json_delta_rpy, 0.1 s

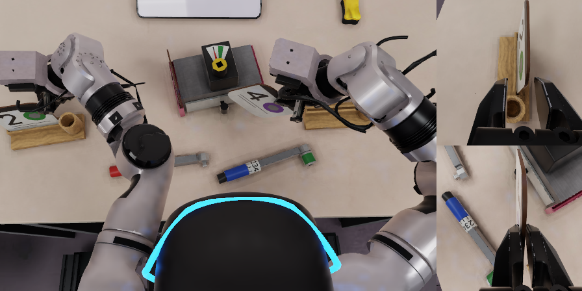R 308 -100 141, 18 51 -84, 95 -33 0, 3. L 330 324 113, -11 69 -71, 99 14 -2, 24. Camera 62 15 671, 30 -1 -95, -4 -100 0

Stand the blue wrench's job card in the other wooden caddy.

{"right": {"position": {"x": 11.9, "y": -21.3, "z": 8.1}, "rotation": {"roll": -6.0, "pitch": -1.7, "yaw": 1.7}, "grip": 0.00}, "left": {"grip": 0.30}}
